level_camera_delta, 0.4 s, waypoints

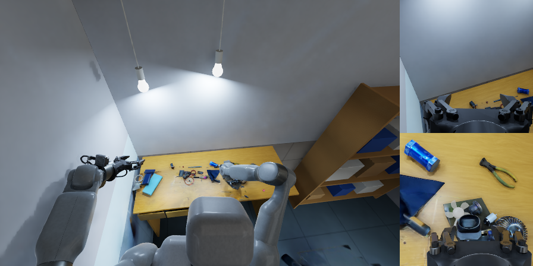R 247 1147 661, 20 91 37, 96 -26 12, 65. L -315 694 503, 24 59 77, 96 -3 -27, 89. Camera 1212, 1 71 70, 100 -1 0

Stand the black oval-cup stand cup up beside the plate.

R502536504500500495501
